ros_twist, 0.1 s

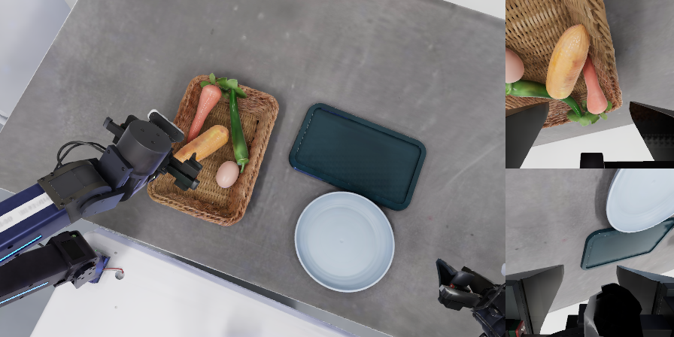R 240 -315 130, 55 37 -75, -13 92 36, 55. L 268 219 121, 61 0 -79, 21 96 16, 78. Camera 127 0 776, 22 10 -97, 37 -93 -1

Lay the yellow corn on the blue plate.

right_twist: {linear: {x: -0.001, y: -0.032, z: -0.010}, angular: {x: 0.11, y: 0.56, z: 0.16}}
right_gripper: {position: 0.047}
left_twist: {linear: {x: 0.023, y: -0.054, z: -0.031}, angular: {x: 0.39, y: 0.56, z: -0.20}}
left_gripper: {position: 0.073}
